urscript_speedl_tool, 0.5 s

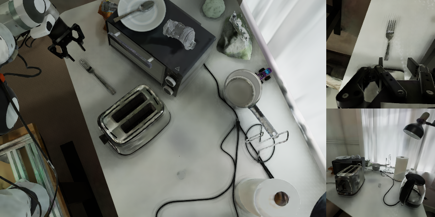R -328 1128 468, 37 85 -36, 69 1 73, 50. Camera 1256, 0 98 22, 100 0 0

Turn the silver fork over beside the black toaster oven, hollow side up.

halt
